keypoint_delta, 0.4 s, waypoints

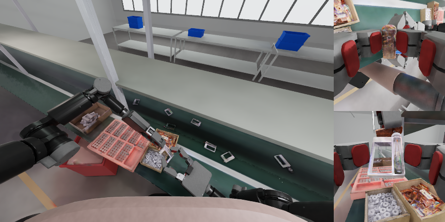R 1 644 269, -78 -16 60, 61 3 79, 33. L -24 610 304, 66 70 -26, 54 -69 -49, 21. Base. Camera 881, 1 73 69, 100 -1 0

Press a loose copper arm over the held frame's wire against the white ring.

R500500500505500507495500493 L501503499498503501503496497 B500500500
